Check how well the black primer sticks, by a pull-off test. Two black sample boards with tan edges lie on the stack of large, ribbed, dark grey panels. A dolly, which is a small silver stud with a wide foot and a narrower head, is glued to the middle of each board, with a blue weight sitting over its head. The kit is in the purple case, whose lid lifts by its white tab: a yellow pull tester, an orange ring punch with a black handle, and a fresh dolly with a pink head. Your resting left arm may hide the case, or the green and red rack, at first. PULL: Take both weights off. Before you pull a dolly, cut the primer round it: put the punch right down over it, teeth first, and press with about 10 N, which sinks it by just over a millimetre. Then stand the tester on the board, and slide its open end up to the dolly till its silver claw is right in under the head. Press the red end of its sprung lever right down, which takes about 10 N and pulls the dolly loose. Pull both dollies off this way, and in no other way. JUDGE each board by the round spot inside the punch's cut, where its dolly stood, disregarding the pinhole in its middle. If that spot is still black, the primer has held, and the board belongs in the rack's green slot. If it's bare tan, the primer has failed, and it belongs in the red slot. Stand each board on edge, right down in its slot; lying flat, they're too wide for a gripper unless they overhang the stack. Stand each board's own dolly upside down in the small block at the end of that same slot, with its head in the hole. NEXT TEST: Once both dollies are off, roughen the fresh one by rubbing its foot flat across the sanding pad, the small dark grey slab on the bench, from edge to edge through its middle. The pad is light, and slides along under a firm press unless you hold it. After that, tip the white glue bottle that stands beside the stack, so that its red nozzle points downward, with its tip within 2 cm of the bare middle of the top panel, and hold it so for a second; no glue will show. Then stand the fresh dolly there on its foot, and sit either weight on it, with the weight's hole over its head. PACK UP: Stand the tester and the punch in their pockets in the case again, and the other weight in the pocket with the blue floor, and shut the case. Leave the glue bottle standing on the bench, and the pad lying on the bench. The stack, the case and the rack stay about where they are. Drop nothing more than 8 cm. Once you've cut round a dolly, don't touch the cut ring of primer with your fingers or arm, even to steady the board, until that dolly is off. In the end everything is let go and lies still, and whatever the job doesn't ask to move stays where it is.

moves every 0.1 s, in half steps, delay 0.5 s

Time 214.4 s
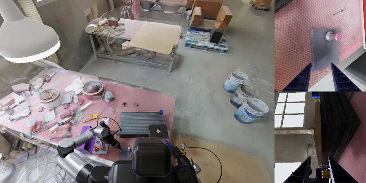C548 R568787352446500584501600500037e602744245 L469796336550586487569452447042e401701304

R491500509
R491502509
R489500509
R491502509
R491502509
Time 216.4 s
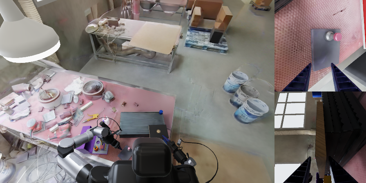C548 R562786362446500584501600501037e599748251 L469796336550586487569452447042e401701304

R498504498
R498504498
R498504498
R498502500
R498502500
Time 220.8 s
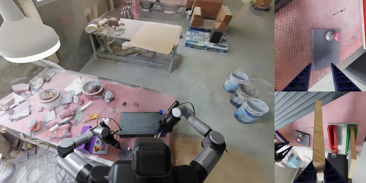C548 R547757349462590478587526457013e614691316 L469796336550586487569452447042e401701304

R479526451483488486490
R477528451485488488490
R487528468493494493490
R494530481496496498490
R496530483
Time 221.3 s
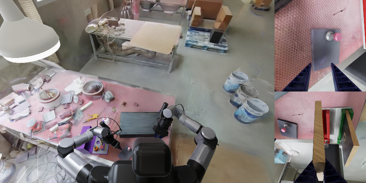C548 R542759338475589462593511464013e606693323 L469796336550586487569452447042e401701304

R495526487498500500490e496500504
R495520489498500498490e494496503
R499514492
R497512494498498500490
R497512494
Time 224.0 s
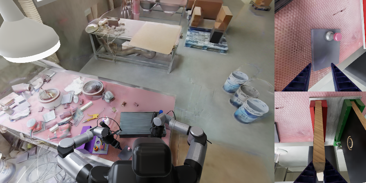C548 R538779327485587453595500470013e597702326 L469796336550586487569452447042e401701304

R500512500
R500512500
R500512498
R500512498
R500512498
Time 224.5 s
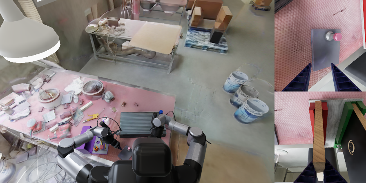C548 R538782327485587453595500470013e597704326 L469796336550586487569452447042e401701304

R500510500
R500510500
R500510500
R500500500
hold
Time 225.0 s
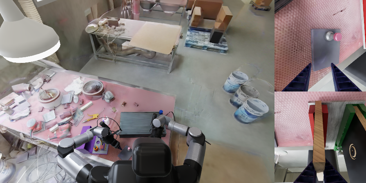C548 R538785327485587453595500470013e596705326 L469796336550586487569452447042e401701304

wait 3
R500502500500500500526 L503518488505494490460
R500502500500500500526 L507538475510488481460
R500500500500500500519 L502548460510484479474
L504544462511484477493
R503482508 L501526476503492488500
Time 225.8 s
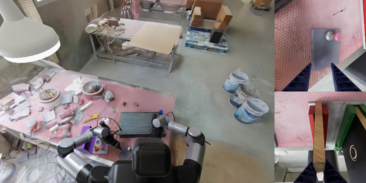C548 R538785327485587452595500470013e596705326 L469796336550586487569452447042e400702302

R506464515 L497510494
R503444526504496502500 L500498504
R501436530508492503500
R498456522506494503500
R489478511511484507500
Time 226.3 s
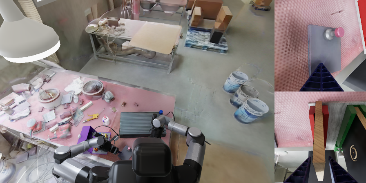C548 R538784327485587452595500470037e596704326 L471806329564577500566445449000e396707294

R481486508519474510500
R473488507523470513500
R474494503523470511500
R474496501523470511500
R472496503523468513500
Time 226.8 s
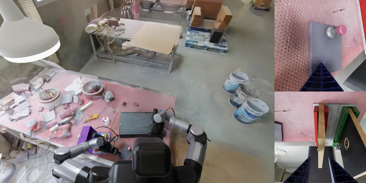C548 R538774332486589456597504477037e596699327 L471806329564577500566445449000e396708293

R472498503523470513500
R472500501523470511500
R472500501523470511500
R470500501523470513500
R470502499523470511500
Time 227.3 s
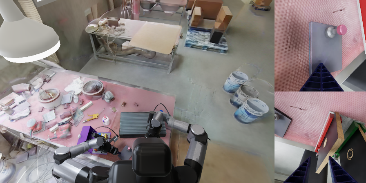C548 R532773333487595472598516507037e596697328 L471806329564577500566445449000e396708293

R470504499523470511500
R468508499523470511500
R468510497521470510500
R468512495521468510500e498522498
R466512496521470510500e498526496
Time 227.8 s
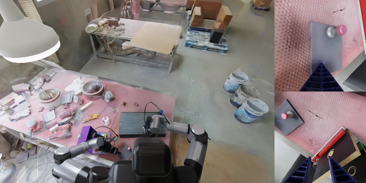C548 R524774335482598489591521537037e596697328 L471806329564577500566445449000e396708293

R460514496521472512500
R460518498521470512500
R460526494521470510500
R456530495521472510500
R454536493519472508500
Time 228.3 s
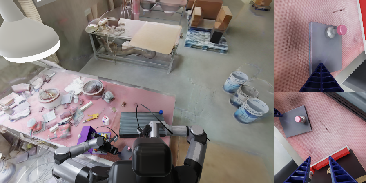C548 R516777335473596504574518564037e596700327 L471806329564577500566445449000e396708293

R458538495515476506500
R466532494511482505500
R472526499510486505500
R478524498508488503500
R482520498506492503500
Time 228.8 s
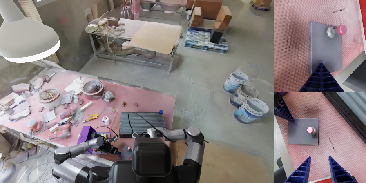C548 R504783336460590516553509585037e593706327 L471806329564577500566445449000e396708293

R486516498504494502500e495522493
R488512499504494502500
R490508501
R490508501504496500500
R490510499504494500500
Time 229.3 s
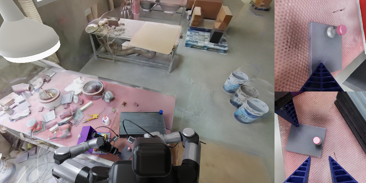C548 R497790336454587518541503591037e590712327 L471806329564577500566445449000e396708293

R490510497502494502500
R494508501
R498506500
hold
hold
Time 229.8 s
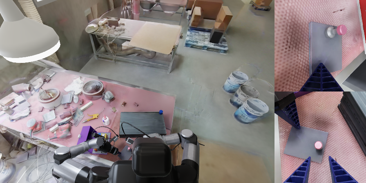C548 R494792336452586519537500593037e588715326 L471806329564577500566445449000e396708293

hold
L500506500
L500512500
L500514500
L500516498500498500500
L500514498
L498512498
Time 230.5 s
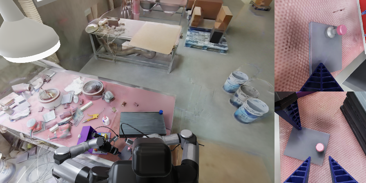C548 R493793336451585519535500593037e588716326 L471806329564577500566445449000e396708293

L498512500
L498512500
L498512498
L498512498
L500500500
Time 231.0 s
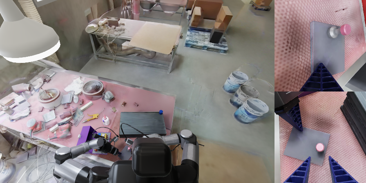C548 R493793336451585518535500594037e588716326 L471808329564577500566445449000e397710293

hold
hold
hold
hold
R498504502502500500507
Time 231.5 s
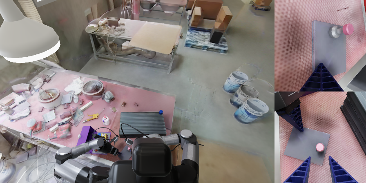C548 R493793336451585518535500594037e588716326 L471809330564577500566445449000e397711293

R496508502502500500507
R494512501
R496506502
R498506502
R496508502
R494510501
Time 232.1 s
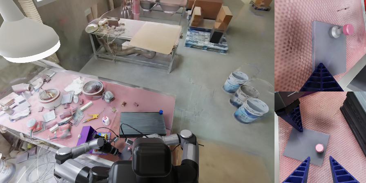C548 R492794336451585519535499594043e588716326 L471809330564577501566445449000e397711293

R496506502
R496506502
R494510501
R494510501
R498506502
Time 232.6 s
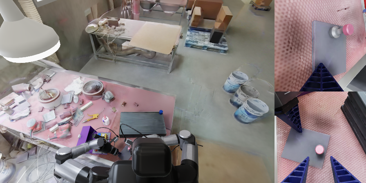C548 R491796337451585519535499594043e586718325 L471809330564577501566445449000e397711293

R496506502
R494510501
R494510501
R496506502
R496506502
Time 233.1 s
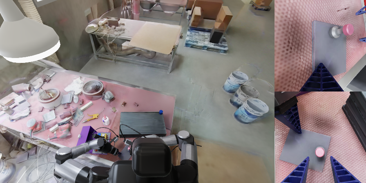C548 R490798337451585519535499594043e585719325 L471809330564577501566445449000e397711293

R494508503
R494510503
R496506502
R498506502
R496508502
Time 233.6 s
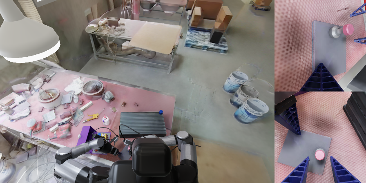C548 R489800337451585519535499594043e583720325 L471809330564577501566445449000e397711293

R494512501
R496506502
hold
hold
hold
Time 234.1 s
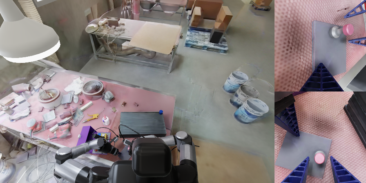C548 R488802338451585519535499594043e582721325 L471809330564577501566445449000e397711293

hold
R500500500502500498464
R500500500502500498464
R498500498500500500478
R498500500500500500489
R500500500500500500489
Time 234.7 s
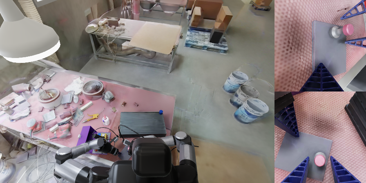C548 R487803338451585519535499594043e581722325 L471809330564577501566445449000e397711293

R500498500500500500489
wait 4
L500504500
L500506498
L500506498
L500504500
L500504500
L500504498
L500504498
L500504500
L500504500
L500504498
R506500501 L500504498
R512504501 L500506500
R501506494 L500506500
R488510485 L500504498
R477508471 L500504498
R476508463 L500504500
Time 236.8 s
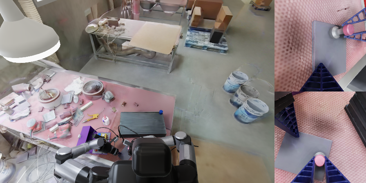C548 R488803338452585520535498593019e581722325 L471810330564577501566445449000e397711293

R473508457 L500504500
R473508457 L498504498
R473508457 L498504498
R473508455 L500504500
R475508455 L500504498
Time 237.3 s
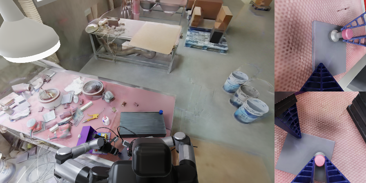C548 R484804335451585521536498593019e579724324 L471810330564577500566445449000e397711293

R475508453e476528481 L498504498
R475508453e474528479 L498504498
R473508449 L500504498
R488508466 L500504498
R498508486 L498504498
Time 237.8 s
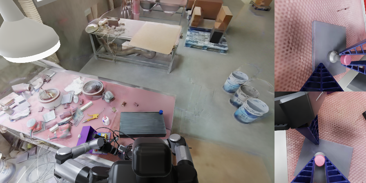C548 R477804326451585521536497593019e571728322 L471810330564577500566445449000e397711293

R513508507 L498504498
R526508523 L498506498
R536508538 L498506498
R539508545 L498504498
R539508545 L498504498
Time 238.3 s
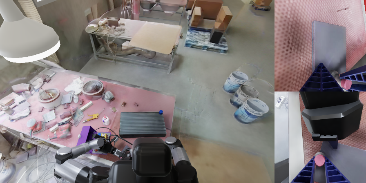C548 R472804319451585520535498594019e567732320 L471810330564577501566445449000e397711293

R538508542 L498504498
R537510544 L498504498
R537510546 L498506498
R537510544 L498506498
R536508538 L498504498
